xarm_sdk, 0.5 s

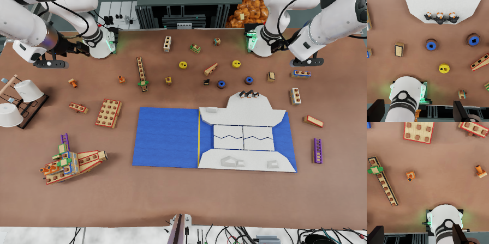R 327 -415 354, -40 -2 -92, 3 -100 1, 89. L 317 423 352, -43 1 -90, 0 -100 -1, 89. Camera 826 30 936, -33 -2 -94, 0 100 -2
right.set_servo_cartesian([327.0, -414.9, 353.5, 179.2, 23.4, 1.6])
right.set_gripper_position(847)
left.set_servo_cartesian([316.7, 422.7, 352.3, -179.2, 25.3, 0.5])
left.set_gripper_position(845)

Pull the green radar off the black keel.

right.set_servo_cartesian([310.2, -409.7, 354.4, 179.8, 23.9, 0.7])
left.set_servo_cartesian([311.4, 417.2, 353.5, -179.7, 23.9, 1.0])
